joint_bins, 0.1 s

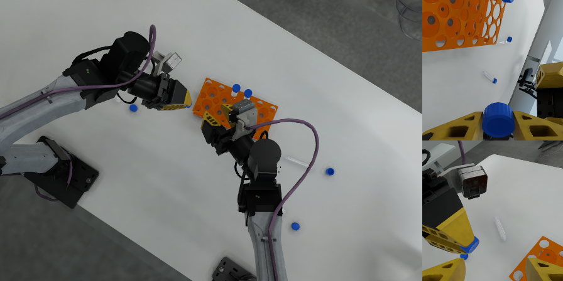R joints 33 91 52 19 -33 13, 330 12 209, 37 89 -28, 80 -45 -39, 43. L joints -17 84 55 -19 47 -64, 313 92 181, 23 -84 -50, 34 -41 85, 20. Camera 211 -50 971, 8 5 -100, 55 -84 0

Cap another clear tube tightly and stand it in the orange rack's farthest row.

128 121 114 144 123 134 120 125 123 123 134 135 120 21
